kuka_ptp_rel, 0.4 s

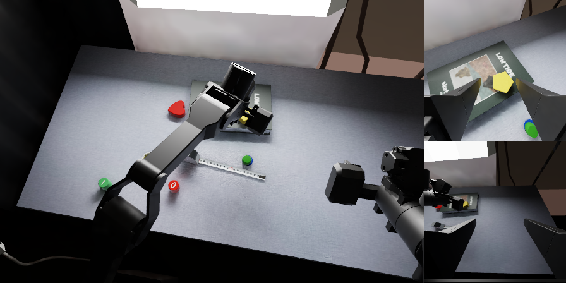R joints 0 70 73 -44 0 0, 354 -249 283, 75 0 -66, 0 -100 -1, 86. L joints -25 139 121 -32 -1 -1, 569 -11 94, 60 -25 -76, -40 -92 -1, 62. Camera 149 6 745, 42 7 -90, 16 -99 0

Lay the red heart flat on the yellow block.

L: PTP_REL {A1 0.26, A2 0.13, A3 1.50, A4 -1.37, A5 0.19, A6 0.25}
L: GRIP(61.7)
